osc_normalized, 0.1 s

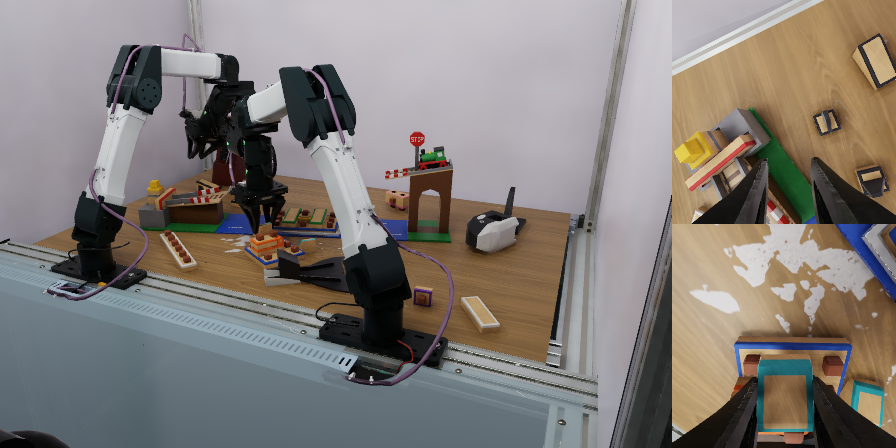R 224 53 59, -1 0 -100, 87 -49 0, 30. L 386 340 151, 0 53 -85, 93 -32 -20, 27. Camera -722 -550 503, 85 38 -37, 41 -91 0

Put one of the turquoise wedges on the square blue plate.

[0.004, -0.008, -0.012, -0.011, 0.007, -0.005, 0.60, 0.000, 0.000, 0.000, 0.000, 0.000, 0.000, 0.39]
